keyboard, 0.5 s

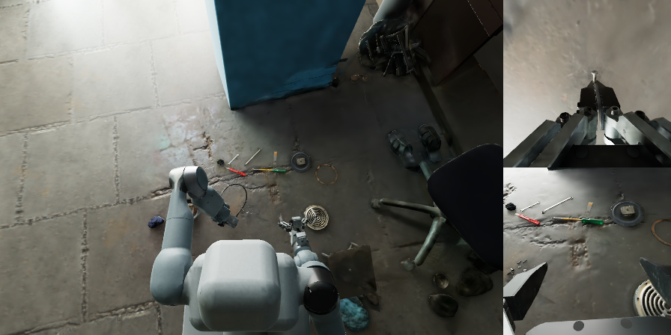R 192 1327 219, -11 59 80, 99 -2 15, 101. L -157 1532 200, 0 100 -1, -47 -1 -88, 3. Camera 1554, 0 94 33, 100 0 0

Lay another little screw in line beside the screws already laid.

L> d1 x3
